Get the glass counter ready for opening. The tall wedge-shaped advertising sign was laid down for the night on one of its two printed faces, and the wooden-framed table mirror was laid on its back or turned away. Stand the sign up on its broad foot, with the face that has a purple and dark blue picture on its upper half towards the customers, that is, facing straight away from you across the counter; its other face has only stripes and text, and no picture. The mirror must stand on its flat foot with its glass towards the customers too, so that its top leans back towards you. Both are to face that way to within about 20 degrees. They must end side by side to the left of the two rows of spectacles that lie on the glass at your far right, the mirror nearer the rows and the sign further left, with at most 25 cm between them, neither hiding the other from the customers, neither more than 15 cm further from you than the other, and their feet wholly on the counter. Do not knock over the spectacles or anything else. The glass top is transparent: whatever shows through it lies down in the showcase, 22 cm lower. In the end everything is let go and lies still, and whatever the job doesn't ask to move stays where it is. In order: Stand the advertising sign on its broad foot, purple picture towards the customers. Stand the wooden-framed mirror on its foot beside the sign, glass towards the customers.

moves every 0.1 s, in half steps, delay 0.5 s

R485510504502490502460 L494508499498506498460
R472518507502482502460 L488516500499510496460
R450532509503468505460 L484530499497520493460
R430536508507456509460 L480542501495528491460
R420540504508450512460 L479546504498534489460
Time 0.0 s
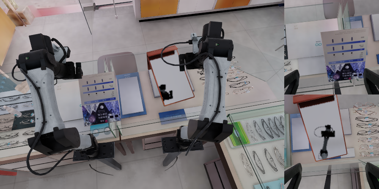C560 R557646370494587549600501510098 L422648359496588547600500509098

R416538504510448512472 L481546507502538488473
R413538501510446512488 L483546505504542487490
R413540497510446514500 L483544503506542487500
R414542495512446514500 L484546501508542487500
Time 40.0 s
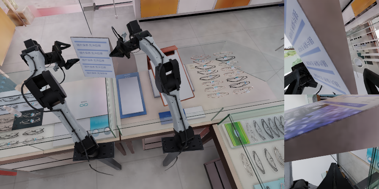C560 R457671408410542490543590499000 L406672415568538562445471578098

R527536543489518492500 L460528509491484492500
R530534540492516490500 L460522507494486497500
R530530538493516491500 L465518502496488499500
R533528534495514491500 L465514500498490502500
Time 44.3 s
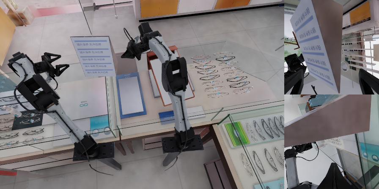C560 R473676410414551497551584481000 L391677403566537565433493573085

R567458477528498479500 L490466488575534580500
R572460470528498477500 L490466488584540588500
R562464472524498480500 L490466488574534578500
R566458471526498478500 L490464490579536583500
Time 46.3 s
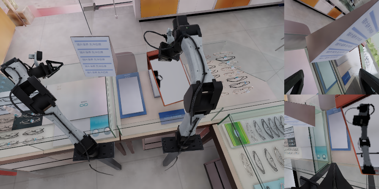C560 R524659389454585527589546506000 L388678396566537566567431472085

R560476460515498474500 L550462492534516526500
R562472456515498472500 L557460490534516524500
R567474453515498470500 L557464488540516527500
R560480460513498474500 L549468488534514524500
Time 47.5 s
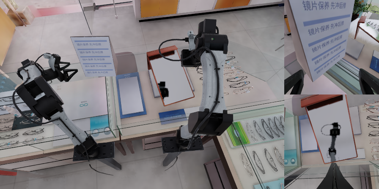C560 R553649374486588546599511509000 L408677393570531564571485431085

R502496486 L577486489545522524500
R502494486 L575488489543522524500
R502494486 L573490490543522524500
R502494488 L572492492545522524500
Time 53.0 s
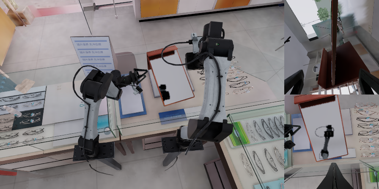C560 R557646370493587549599502511000 L507700399592499539490596527085

L496488513504494499500
L494488513504494499500
L496488513506494499500
L493488515506494499500
L493488515504494499500
L496488513504494499500
R500500500500500500540 L518492525504494499480
R500500500500500500540 L542496536506494499480
R500500500500500500540 L535498532504494499491
R500500500500500500540 L533500530502492500500
R500500500500500500540 L528498535502490500500
R500500500500500500530 L534496536504490499500
R500500500500500500515 L531496532504492499500
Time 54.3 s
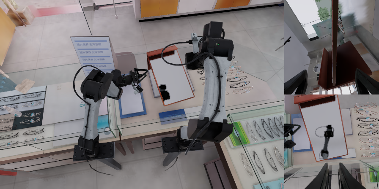C560 R557646370493587549599502511028 L509700400592498539490595528069

R500500500500500500505 L518498527502492500500
L510494526502492500500
L510492526504492499500
L512492524504492499500
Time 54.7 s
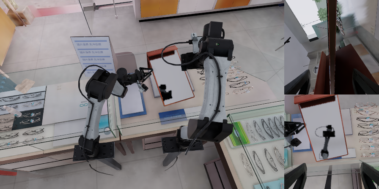C560 R557646370493587549599502511088 L516701403592498538490595528065

L513496520502494498500
L513496520502494500500
L512494522502494500500
L508492522504494499500
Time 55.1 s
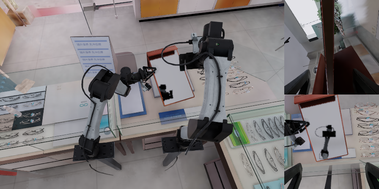C560 R557646370493587549599502511097 L520702405592498539490595528065

L503492519504494499500
L497494516502492498500
L496492513502492498500
L496492513502494498500
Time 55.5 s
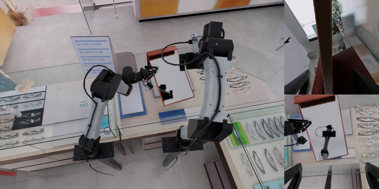C560 R557646370493587549599502511097 L523702407592498539490595528065

L496492511504494499500
L496492511504494499500
L496492511502494498500
L496492511502494498500
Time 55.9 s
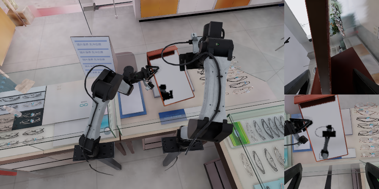C560 R557646370493587549599502511097 L524702408592498539490595528065

L496492511504494499500
L496492511504494499500
L496492511502494498500
L498492512502494498500
L498492512504494499500
L499494506502498500460
L500498498502500500460
L500496500502500500460
L500496502502498500475
L498504502500498502491
L497504504501496504491
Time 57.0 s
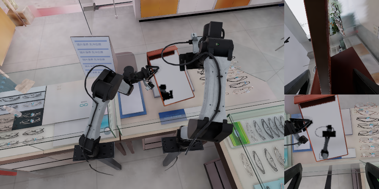C560 R557646370493587549599502511097 L524702408592498540490595528053

L497488506506496501491
L499470508509496497491
L499472508508496499491
L499472508508496499491
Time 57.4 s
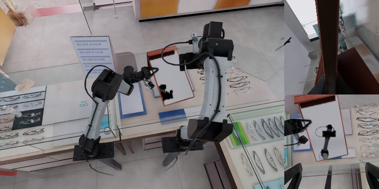C560 R557646370493587549599502511097 L525701407592497539491595529010

L499472508508496499491
L499472508508496499491
L499472508508496499491
L499472508508496499491
L499472508508496499491
L499472508508496499491
L499474508508498499491
L499474506509498497491
L499474506509498497491
L499474506509498497491
L499474506508498499491
L499474506508498499491
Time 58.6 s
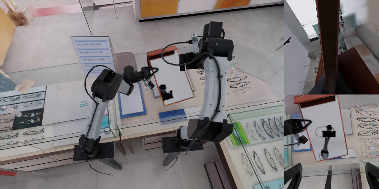C560 R557646370493587549599502511097 L525701407592497539491595529010

L500454512505498497491
L501436516503498494491
L503420529490502488491
L505406541479504480491
L502406545466504474491
L499410538462504471491
L497418528470504474491
L493418527468506472491
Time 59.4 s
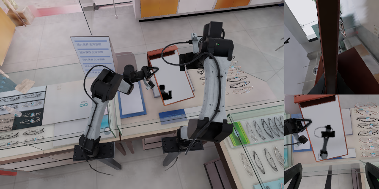C560 R557646370493587549599502511097 L525701408592499538489595528010

L491416527464508471491
L492416525462508471491
L492418521464508473491
L494424513477508478491
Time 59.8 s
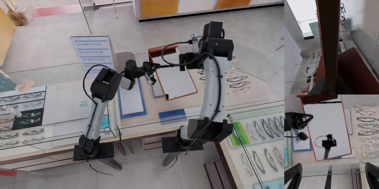C560 R557646370493587549599502511097 L527698413592501538493599513010

L497428506487510481491
L498430502495510483491
L498430500498510486491
L498432500500510486491
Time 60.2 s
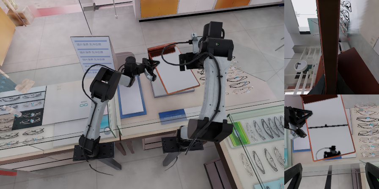C560 R557646370493587549599502511097 L527696416592502539500600495010

L498432500500508486491
L498432500500508486491
L498432502500508486491
L498432502502508486491
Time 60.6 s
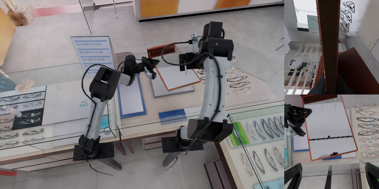C560 R557646370493587549599502511097 L526695418592502539503599487010

L498432502502508486491
L498432500502508486491
L498432502502508486491
L498432500502508486491
L500500500500500500491
hold
L498496502
L495496505
L493478505495500493491
L493444507495504485491
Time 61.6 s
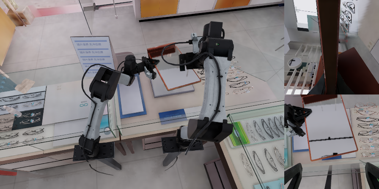C560 R557646370493587549599502511097 L526695417592502539503599486010

L491428507495506483491
L491430507495506483491
L495432503497506483491
L497432504498506486491
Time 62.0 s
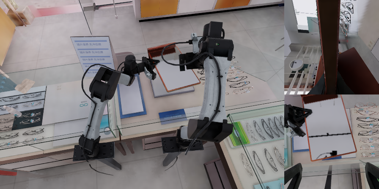C560 R557646370493587549599502511097 L526695417593503538501599489010

L497432504500506486491
L497432504502506486491
L497432504500506486491
L497432504500506486491
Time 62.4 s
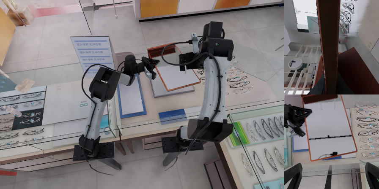C560 R557646370493587549599502511097 L526695417593503538503599487010

L497432504502506486491
L497432504502506486491
L497432504502506486491
L497432504502506486491
L497432504502506486491
L497432504502506486491
L497434504504506489491
L497436506508504489491
L494438509512500492491
L494438513514498492491
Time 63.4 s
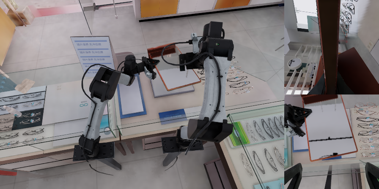C560 R557646370493587549599502511097 L526695417593502538503599485010

L493438515516496493491
L493438517516496493491
L493438517516496493491
L493438517516496493491
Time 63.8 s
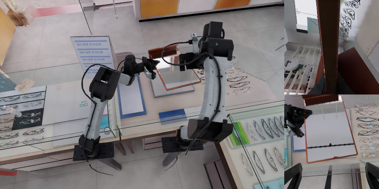C560 R557646370493587549599502511097 L527695416594502534505598480010

L493438517517496493491
L493438517517494493491
L500500500500500500491
hold
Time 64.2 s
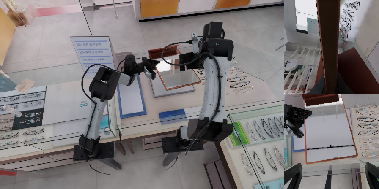C560 R557646370493587549599502511097 L527695415594502533505598479010

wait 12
L494464513499498494491
L489428527496496487491
L487428528480498484491
L487430528471500481491
L486432522465500480491
L489436518461502481491
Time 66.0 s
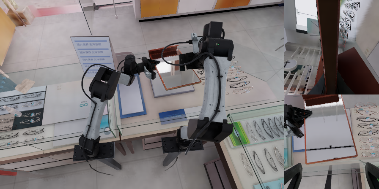C560 R557646370493587549599502510097 L527695415594502533505597478010

L490442510458504483491
L490440508461504481491
L489442504461506481491
L490448500458506483491
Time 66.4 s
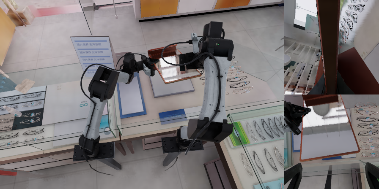C560 R557646370493587549599502510097 L525693418594503533510592463010

L488462498458506483491
L489474496460506485491
L491490494468506488491
L493506495475504492491
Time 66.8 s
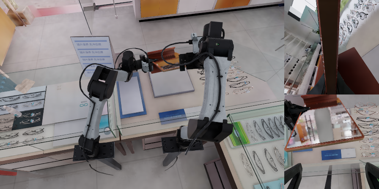C560 R557646370493587549599502510097 L524694419595506532515578439010

L493516495481504495491
L495526495484504497491
L495528495490504500491
L495534495494502501491
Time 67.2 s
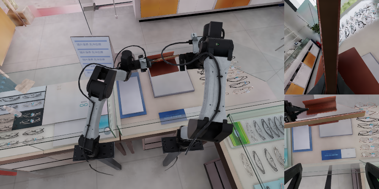C560 R557646370493587549599502510097 L522695419595508529519559421010

L496536497
L496538497
L494538497498502502491
L495542495
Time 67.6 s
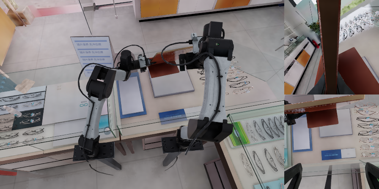C560 R557646370493587549599502510097 L521696418596508527520549415010

L495546495494502501491
L495546495493502503491
L495544495493502503491
L494544497491500503491
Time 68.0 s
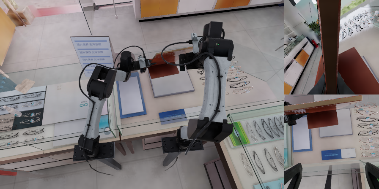C560 R557646370493587549599502510097 L521698418596508527520549415010

L494544497491500503491
L494544497491500503491
L494544497491500503491
L494544497491500503491
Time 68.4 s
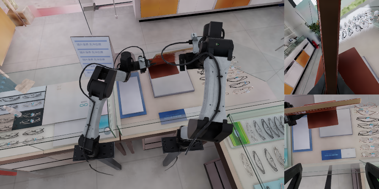C560 R557646370493587549599502510097 L521698418596507527520550415010

L494544497491500503491
L496542497491500505491
L496540497491500505491
L496540497491500505491
L496540497491500505491
L496540497491500505491
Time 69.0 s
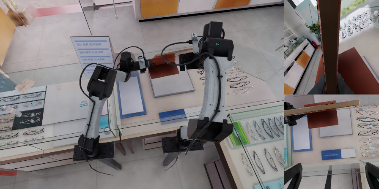C560 R557646370493587549599502510097 L521698418596506526520550416010

L496540497491500505491
L496540497491500505491
L496540497491498505491
L496538497491498505491
L496538497491498505491
L496538497491498505491
L496538497491498505491
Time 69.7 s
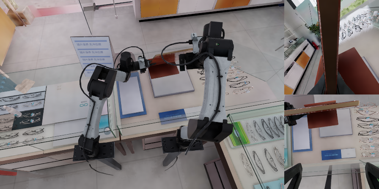C560 R557646370493587549599502510097 L521698418597506526519550416010

L496538497491498505491
L496538497491496505491
L496538497491496505491
L496538497491496505491
L496538497491496505491
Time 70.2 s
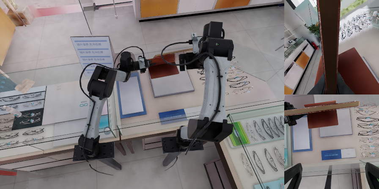C560 R557646370493587549599502510097 L521698418597506525519550416010

L496526499493498503540
L498514500498498502540
L496508497498498502540
L495496495500500500540
L481476478502500500531
L468456464502500500511
L459422444
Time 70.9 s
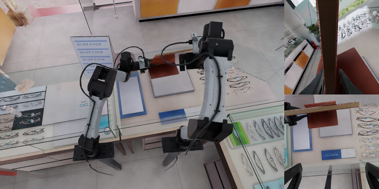C560 R557646370493587549599502510097 L521699418597506525519549415036

L456378436510500500500
L458360426513500498500
L458370417513502498500
L466406413508502499500
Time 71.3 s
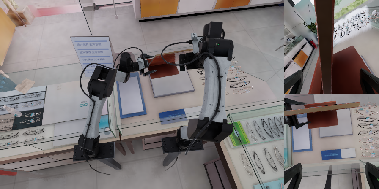C560 R557646370493587549599502510097 L519701417596508525519547413087

L475436410
L481452409
L487466435
L491470437
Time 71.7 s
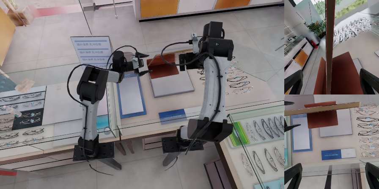C560 R557646370493587549599502510097 L512686408596507526520547414087

L493478438
L495480434
L498478441
L499480449
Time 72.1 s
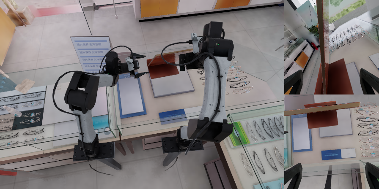C560 R557646370493587549599502510097 L507676396596506526520547414087

L500488464
L502490466
L502492466
L502492464
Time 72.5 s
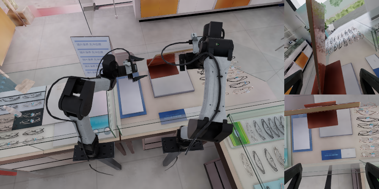C560 R557646370493587549599502510097 L505673389597507525519547414087

L504488464
L507490463
L507490463
L507492469
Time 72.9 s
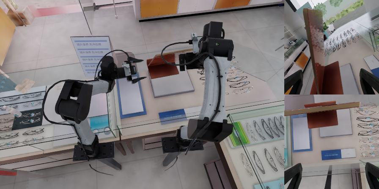C560 R557646370493587549599502510097 L504672385597506525519547414087

L506494477
L506496479
L506496479
L506496479
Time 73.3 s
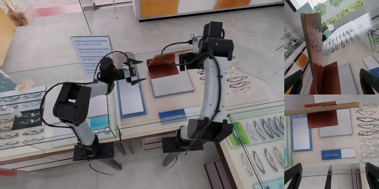C560 R557646370493587549599502510097 L504671383597506525519548414087

L508496479
L508496479
L504494487
L504496489
L504498489
L502496488
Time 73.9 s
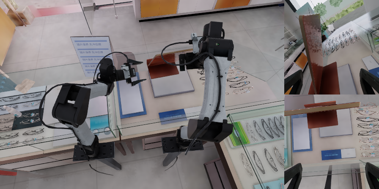C560 R557646370493587549599502510097 L504671381596506525519548414087

L502496488
L504496489
L504498489
L504498489
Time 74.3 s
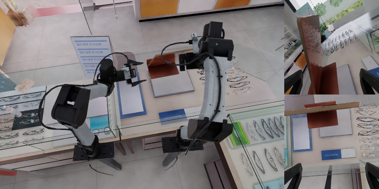C560 R557646370493587549599502510097 L504671381596506526519548414087

L504498489
L504498489
L504498489
L502496490
L501496496
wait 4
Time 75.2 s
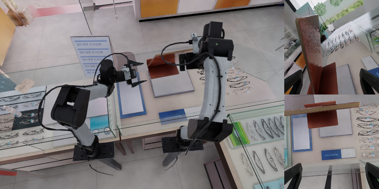C560 R557646370493587549599502510097 L505671380596507526520548414087

hold
hold
hold
hold
hold
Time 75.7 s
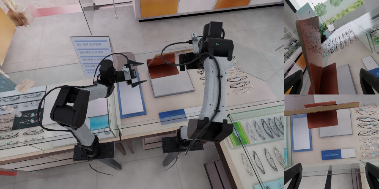C560 R557646370493587549599502510097 L505670379596506526520549415087

hold
hold
hold
hold
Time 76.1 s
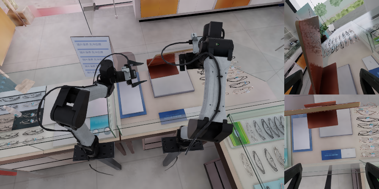C560 R557646370493587549599502510097 L505670379596506526520549415087

done
